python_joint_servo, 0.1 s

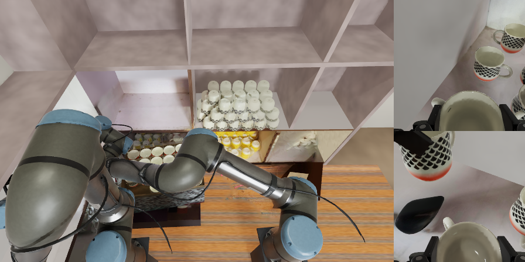R joints -24 -160 -37 -42 122 -41, 392 589 71, -30 64 -71, 91 43 0, 68. L joints 2 -85 -150 -11 48 57, 300 676 141, 68 32 -66, 43 -90 0, 67. Camera -124 11 942, 63 -2 -78, -7 -100 -3
right.servo_j([-0.422, -2.785, -0.654, -0.728, 2.131, -0.712])
right.gripper.move(0.068)
left.servo_j([0.038, -1.486, -2.620, -0.187, 0.836, 0.995])
left.gripper.move(0.067)

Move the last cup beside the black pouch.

right.servo_j([-0.420, -2.791, -0.656, -0.723, 2.129, -0.710])
right.gripper.move(0.030)
left.gripper.move(0.031)
